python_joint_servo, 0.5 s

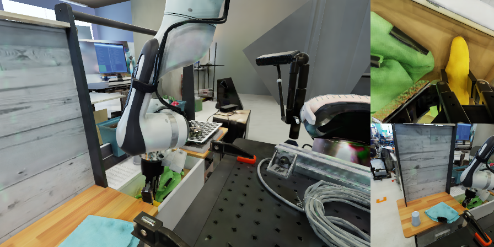R joints -17 72 5 -94 12 165 -52, 560 -102 -67, 0 14 -99, -42 90 13, 24. Camera 220 266 373, 47 -83 -31, -87 -50 0
arm.servo_j([-0.294, 1.265, 0.090, -1.647, 0.211, 2.882, -0.901])
arm.gripper.move(0.024)

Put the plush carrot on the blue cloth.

arm.servo_j([-0.297, 0.954, 0.085, -1.908, 0.214, 2.828, -0.886])
arm.gripper.move(0.000)
